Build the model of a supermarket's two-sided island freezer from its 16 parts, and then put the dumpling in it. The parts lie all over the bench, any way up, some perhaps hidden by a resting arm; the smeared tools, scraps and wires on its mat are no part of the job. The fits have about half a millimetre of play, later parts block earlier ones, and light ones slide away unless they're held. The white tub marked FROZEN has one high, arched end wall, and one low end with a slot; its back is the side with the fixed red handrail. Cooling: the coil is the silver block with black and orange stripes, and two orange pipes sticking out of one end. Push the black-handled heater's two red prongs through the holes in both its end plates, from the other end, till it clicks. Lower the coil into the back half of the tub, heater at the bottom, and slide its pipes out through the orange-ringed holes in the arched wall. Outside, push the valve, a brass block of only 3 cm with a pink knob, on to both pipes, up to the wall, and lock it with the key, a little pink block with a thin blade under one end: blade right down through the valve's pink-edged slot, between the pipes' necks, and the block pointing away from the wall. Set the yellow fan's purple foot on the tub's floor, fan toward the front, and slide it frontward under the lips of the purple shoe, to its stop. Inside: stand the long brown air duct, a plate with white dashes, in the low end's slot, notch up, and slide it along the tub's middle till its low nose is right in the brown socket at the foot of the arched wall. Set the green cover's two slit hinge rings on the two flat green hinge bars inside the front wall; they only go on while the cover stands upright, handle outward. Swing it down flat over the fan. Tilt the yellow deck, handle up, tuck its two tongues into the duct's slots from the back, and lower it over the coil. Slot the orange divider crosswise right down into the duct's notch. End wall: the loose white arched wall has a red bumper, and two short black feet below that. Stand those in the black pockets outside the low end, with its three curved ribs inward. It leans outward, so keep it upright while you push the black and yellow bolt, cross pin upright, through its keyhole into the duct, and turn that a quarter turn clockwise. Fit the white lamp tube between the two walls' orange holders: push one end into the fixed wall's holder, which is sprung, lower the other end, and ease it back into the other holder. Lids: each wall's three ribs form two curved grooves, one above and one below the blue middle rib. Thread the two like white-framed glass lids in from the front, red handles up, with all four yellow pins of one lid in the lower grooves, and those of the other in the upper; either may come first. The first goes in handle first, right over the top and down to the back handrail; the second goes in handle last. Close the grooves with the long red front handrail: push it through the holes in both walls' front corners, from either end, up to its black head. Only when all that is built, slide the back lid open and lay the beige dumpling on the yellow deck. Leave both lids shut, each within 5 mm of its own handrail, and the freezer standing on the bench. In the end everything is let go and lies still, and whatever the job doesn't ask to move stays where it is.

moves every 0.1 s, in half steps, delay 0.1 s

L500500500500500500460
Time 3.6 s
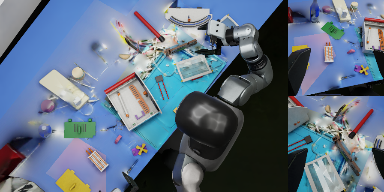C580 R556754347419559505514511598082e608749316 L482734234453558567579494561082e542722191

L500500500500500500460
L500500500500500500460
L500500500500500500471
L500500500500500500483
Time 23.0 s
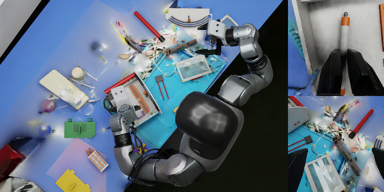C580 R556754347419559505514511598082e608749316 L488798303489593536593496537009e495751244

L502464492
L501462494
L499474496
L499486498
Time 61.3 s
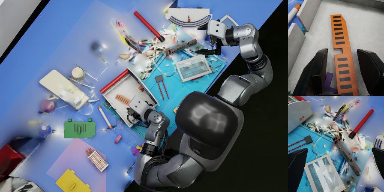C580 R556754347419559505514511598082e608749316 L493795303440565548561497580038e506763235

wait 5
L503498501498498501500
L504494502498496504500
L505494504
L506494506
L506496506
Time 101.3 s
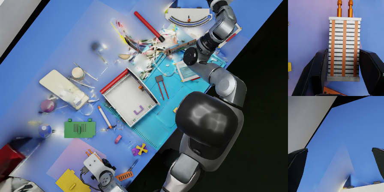C580 R565743398479523595579562503082e553748332 L463793246466587537573499569038e508731201

R430518467460510505500e427432477
R429504458462506501500e432428471
R430490453466502496500e442428467
R438478450471500493500e451428466
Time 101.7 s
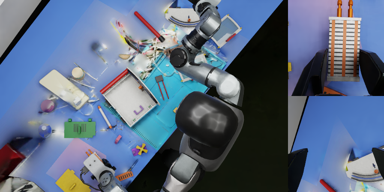C580 R552749392485551585573564475082e538735327 L463793246466587537573499569038e508731201

R445468450476496489500e458432463
R453460452481496489500e467434462
R465456454485496488500e476440463
R471452459491494487500e481446464
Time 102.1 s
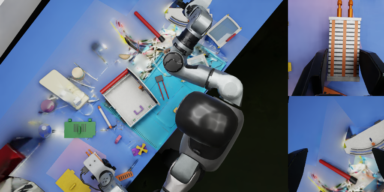C580 R544748384487565574575556464082e531724322 L463793246466587537573499569038e508731201

R478452467495494489500e486454468
R484452472498496489500e489462473
R488456482502496492500e493470478
R489460491506496494500e495480482
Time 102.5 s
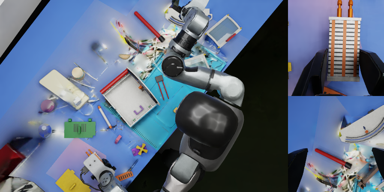C580 R541744376490574566578547460082e529716317 L463793246466587537573499569038e508731201

R492464498509496496500e497486488
R491466504512496499500
R490466507512496499500
R490464507513496501500
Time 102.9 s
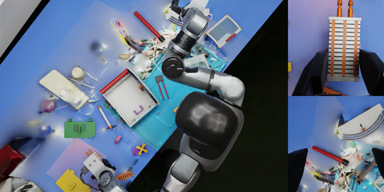C580 R541744374491576565580544459082e528715316 L463793246466587537573499569038e508731201

R490464507513496501500
R490466507513496501500
R490466507513496501500
R491464508513496501500
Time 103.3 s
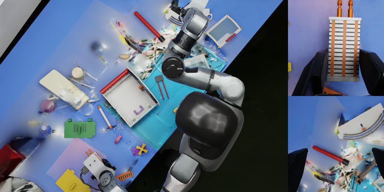C580 R541744374491576565580545459082e528715316 L463793246466587537573499569038e508731201

R493464507512498499500
R493466507512498499500
R493466507513498498500
R488464508514496500500
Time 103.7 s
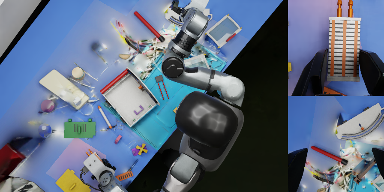C580 R541744374492576564580544458082e528715316 L463793246466587537573499569038e508731201

R488464508514496503500
R489464509514496503500
R489466509513496501500
R487474506509494499500e498494494
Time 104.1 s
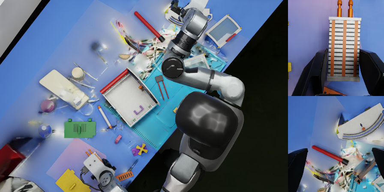C580 R540743374491576565580544459082e528715316 L463793246466587537573499569038e508731201

R479500497497486492500e498498494
R463536484483474485500e497506492
R450572464467464476500e496514491
R440598442455452472500e495518489
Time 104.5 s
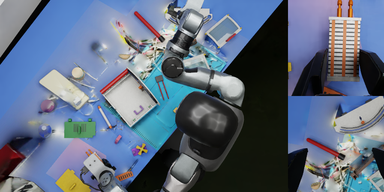C580 R537751371490583555585536462082e528716316 L463793246466587537573499569038e508731201

R438610421447444471500e495520489
R439614401443438473500e495522489
R441608386442434478500e496524486
R447594377446436483500e496524486
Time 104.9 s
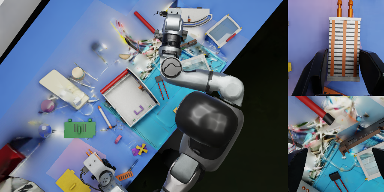C580 R528774354493598516598510484082e528722314 L463793246466587537573499569038e508731201

R456574380451440487500e498520487
R462554393460446493500e498516487
R470532419470456498500e498510489
R478514452486470500500e497504492
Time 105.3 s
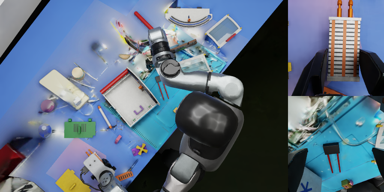C580 R523788334499599483599503512082e528726313 L463793246466587537573499569038e508731201

R486498486497484499500e498498494
R492490506506492501500
R490488514508494502500
R491486518511494502500
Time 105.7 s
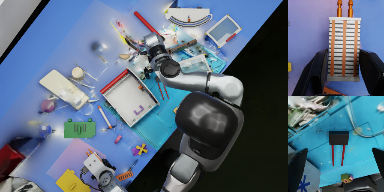C580 R521792326502596473597504522082e528728312 L463793246466587537573499569038e508731201

R493486519510496501500
R493486519510496501500
R493486519510496501500
R493486519510496501500
R492486517510496501500
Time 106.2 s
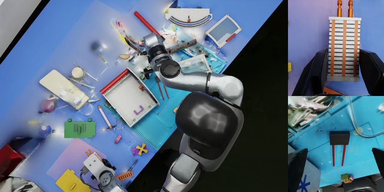C580 R521792326502596473597504522082e528728312 L463793246466587537573499569038e508731201

R491486518510496501500
R491486518509496503500
R488486518509496503500
R492486520511496502500
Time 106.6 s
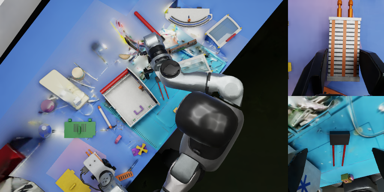C580 R521792325502596473597505522082e528728312 L463793246466587537573499569038e508731201

R493486519510494501500
R493486519510494501471
R492486517510496501471
R493486519510496501484
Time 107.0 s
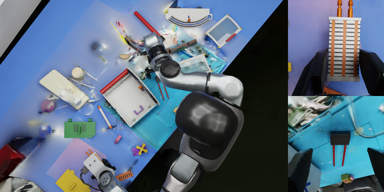C580 R521792325502596472597504523062e528728312 L463793246466587537573499569038e508731201

R492486520511496502500
R491486518509496503500
R492486520511496502500
R493486519510494501500
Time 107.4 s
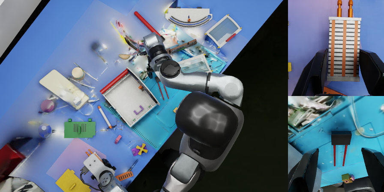C580 R521792325501596472597505522054e528728312 L463793246466587537573499569038e508731201

R494486521510496501500
R493486519510496501500
R493486519510496501500
R493486519510496501500
R493486519510496501500
R493486519510496501500
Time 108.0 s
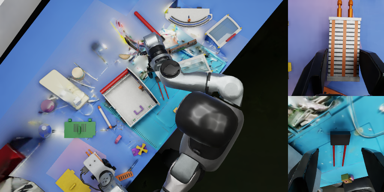C580 R521792326502596472597505522054e528728312 L463793246466587537573499569038e508731201

R492486517510496501500
R492486517510496501500
R491486518509496503500
R489486517509496503500
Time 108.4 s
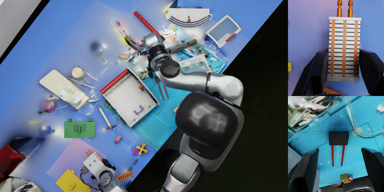C580 R521792326503596473597504523054e528728312 L463793246466587537573499569038e508731201

R491486518509496503500
R493486519510494501500
R493486519510494501500
R497488517509496499500
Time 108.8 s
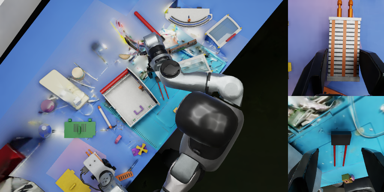C580 R521792325501596472597505522054e528728312 L463793246466587537573499569038e508731201

R497490514507498500500
R494490513507498500500
R493488514508496502500
R491486516508496502500
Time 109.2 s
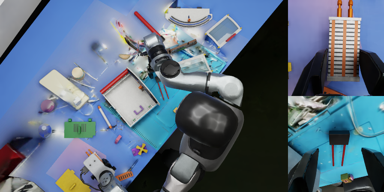C580 R521792325502596472597504522054e528728312 L463793246466587537573499569038e508731201

R492486517508496502500
R492486517510496501500
R493488519511496502500
R493488519510496501500
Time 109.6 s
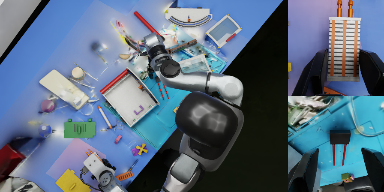C580 R521792325502596471597505522054e528728312 L463793246466587537573499569038e508731201

R492486520510496501500e496484498
R492486520510496501500
R488486518509496503500
R491486518511494502500
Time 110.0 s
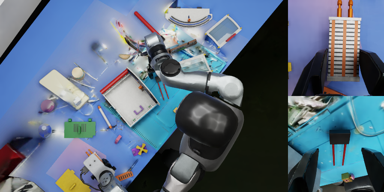C580 R521792325502596470598505521054e528728313 L463793246466587537573499569038e508731201

R491484518511494502500
R492484520511494502500
R490484521511494502500
R490484521511494502500
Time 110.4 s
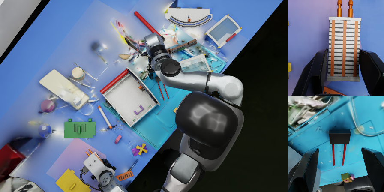C580 R522792325502595470598505522054e528728313 L463793246466587537573499569038e508731201

R489484519511496502500
R490484521511496502500
R489484519511496502500
R489484519511496502500
R486488526517494503500
R485490532521492503500
R483490535524492503500
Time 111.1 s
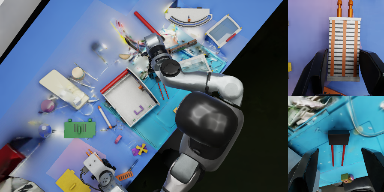C580 R522793325502596471598504522054e528728313 L463793246466587537573499569038e508731201

R484490530519494504500
R485492524515494504500
R487494521512494504500
R488496518511494502500
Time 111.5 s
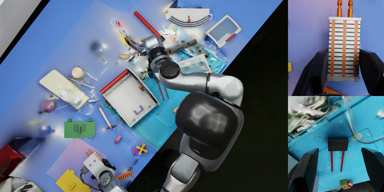C580 R522794326503597476597503523054e527728311 L463793246466587537573499569038e508731201

R487496516509496503500
R487494516509496503500
R488492515509496503500
R489492517511494502500
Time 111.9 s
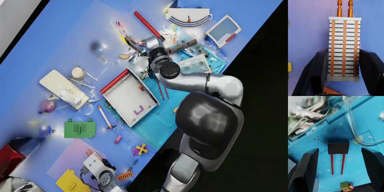C580 R521796326502597477597503523054e528729311 L463793246466587537573499569038e508731201

R488494515511494502500e496488498
R489496517511494502500e497488499
R491496516508496502500
R494494521510496501500
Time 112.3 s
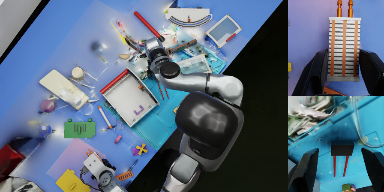C580 R521797325501597476597504523054e528729311 L463793246466587537573499569038e508731201

R492494520510496501500
R491494518511494502500
R488494518509494503500
R489490519511496502500
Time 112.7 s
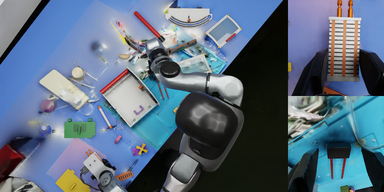C580 R522798325503597477597503523054e528729311 L463793246466587537573499569038e508731201

R490488521511496502500
R487486521509496503500
R486486519509494503500
R489486519509494503500
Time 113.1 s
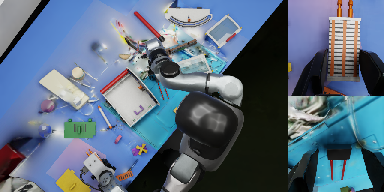C580 R522799325502597477597503523054e528730311 L463793246466587537573499569038e508731201

R489486519509496503500
R489486519508496502500
R492486520510494501500
R491486518510494501500
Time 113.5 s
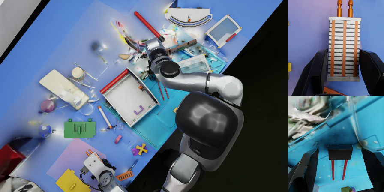C580 R521799325502597477597504523054e528730311 L463793246466587537573499569038e508731201

R489488517509496503500
R491486518511496502500
R489486519511494502500
R490486521510494501500
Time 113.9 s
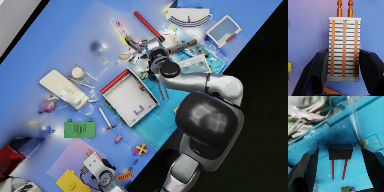C580 R522799325502597476597504523054e528730311 L463793246466587537573499569038e508731201

R488486522511494502500
R488486522511496502500
R489486519509496503460
R487486521509496503460
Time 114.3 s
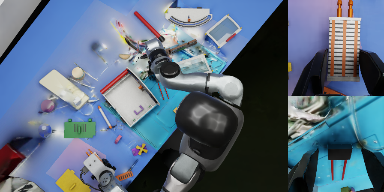C580 R522799325502597477597503523046e528730311 L463793246466587537573499569038e508731201

R489486519509496503462
R490486521510496501472
R490486521510496501472
R489486519509494503472
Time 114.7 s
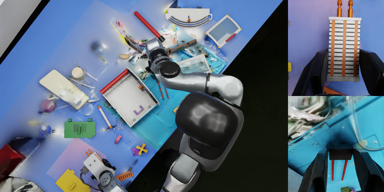C580 R522799325502597477597503523029e528730311 L463793246466587537573499569038e508731201

R488474518509494503490
R490462521511494502490
R493462522512494499490
R493460522510494501490
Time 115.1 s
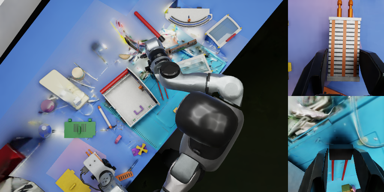C580 R521797325501597477597504523029e527729311 L463793246466587537573499569038e508731201

R490456521511496502490
R491462523511496502490
R492472524512496499490
R493480522510494501490
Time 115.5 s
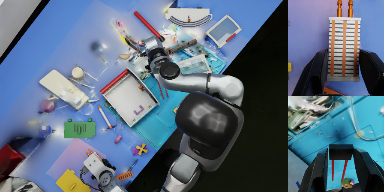C580 R521793325501597477597504523029e527726310 L463793246466587537573499569038e508731201

R488482522511496502490
R488482522511496502490
R488482522511496502490
R487482521512496504490
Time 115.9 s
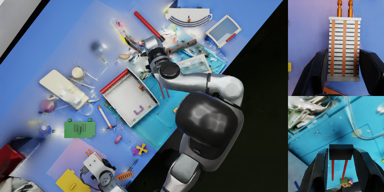C580 R522793325503597477597503523029e527726310 L463793246466587537573499569038e508731201

R487482521512496504490
R488482522512496504490
R487482523511494502490
R489482524511494502490
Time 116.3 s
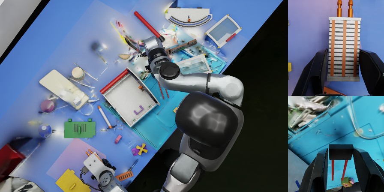C580 R521793325502597476597504523029e527726310 L463793246466587537573499569038e508731201

R488482522511494502490
R488484522511496502490
R490484521511496502490
R488484522511496502490 L502490503514500493490
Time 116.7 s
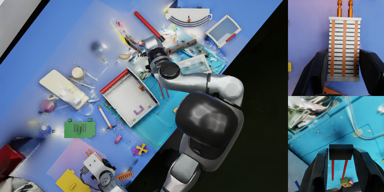C580 R521793325502597477597503523029e527726310 L463793246466587537573499569038e508731201

R488484522511496502490 L504480507526500485490
R487484521511496502490 L503470515538498482490
R487484521511496505490 L499464524543496481490
R487484521511496505490 L506466530543496478490
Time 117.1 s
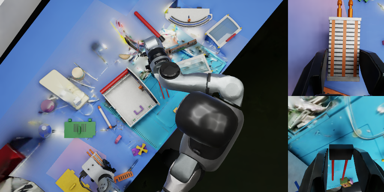C580 R521793325503597477597503523029e527726310 L465790246474583549572483568038e509730200

R490482521511494502490 L508468533542496477490
R493482522512494499490 L514470536542496477490
R493484522512494499490 L518472538541496475490
R490484521511496502490 L523474542542496472490
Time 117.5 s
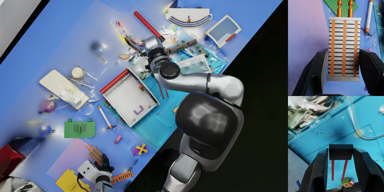C580 R521793325502597477597504523029e527726310 L466784252483572568566458562038e509731200

R488484522511496502490 L524472547543496474490
R490484521511496502490 L530478549542496472490
R490484521511496502490 L530476552542496472490
R490484521509496503490 L530474557542498472490
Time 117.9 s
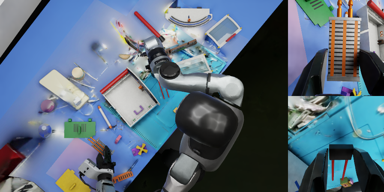C580 R522793325503597477597503523029e527726310 L469779260489555583557435550038e510735201

R490484521511494502490 L533474557542498472490
R490484521511496502490 L534474559542498472490e513558513
R492484520511494502490 L537472562542498472490e517564518
R490484521511494502490 L535470563541500475490
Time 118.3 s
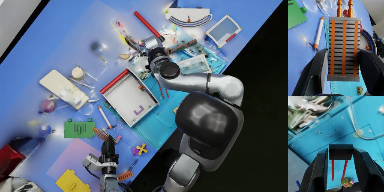C580 R521793325502597476597504523029e527726310 L473775269493534594544417533038e511743202

R493484522511494502490 L532468563539500476490
R491484523511496502490 L534468566543500474490
R493484522512496499490 L537470567543500474490e524566539
R491484523512496499490 L536468565544500476490e528568549
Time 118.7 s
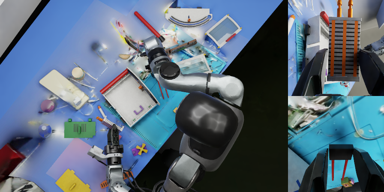C580 R521793325502597476597504523029e527726310 L478770280494511599531406513038e514753207

R490484521511496502490 L535466563542502477490
R487484521509496503490 L535470560539502479490
R490484521511496502490 L535470560539502476490
R490484521511496502490 L525476541528502484490e525536545
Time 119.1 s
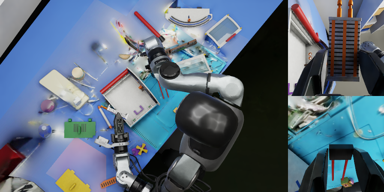C580 R521793325502597477597504523029e527726310 L482766290492488599517402490038e519763215

R492484520511496502490 L523476538527502487490e525532548
R490484521511494502490 L525480534526504488490
R490484521511494502490 L527480537526504488490
R493484522511494502490 L523480528521506491490
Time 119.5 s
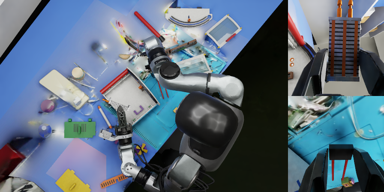C580 R521793325501597476597504523029e527726310 L484764295488476596510403477038e523768222

R493484522511496502490 L522482526519506492490e519516536
R493484522512496499490 L520482523517504493490e520514537
R491484523512494499490 L522480522519504492490
R490484521511494502490 L519482518516506494490
